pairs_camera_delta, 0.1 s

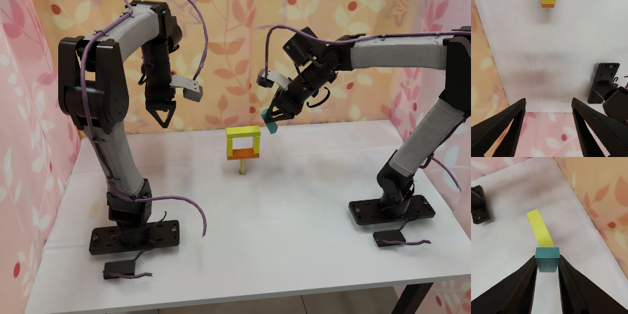R 90 -106 965, -61 51 61, 29 -57 77, 28. L -175 -104 928, 0 77 64, 13 64 -76, 65. Camera 731, 0 -77 -64

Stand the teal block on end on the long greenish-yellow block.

R: position x=-34 y=-31 z=-23 rotation rx=+5.5 ry=-21.4 rz=+5.3 grip=-18 | L: position x=-4 y=+0 z=-3 rotation rx=-0.3 ry=-0.1 rz=+0.5 grip=+1
